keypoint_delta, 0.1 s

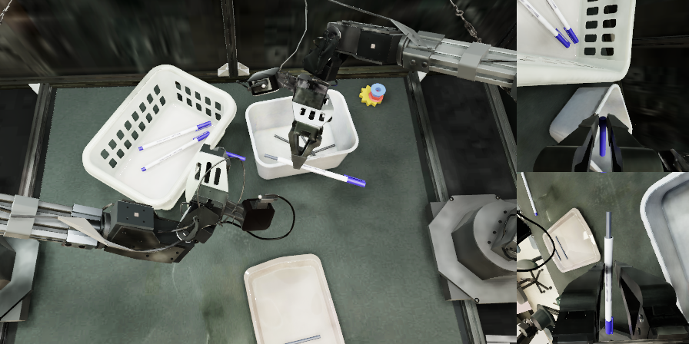R 73 641 297, -25 81 -53, 24 58 78, 8. L -62 651 314, 24 53 81, 20 -85 49, 7. Camera 796, 1 92 40, 100 -1 0

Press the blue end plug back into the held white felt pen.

R500500500502504506498495494 L511494504501494503504484511
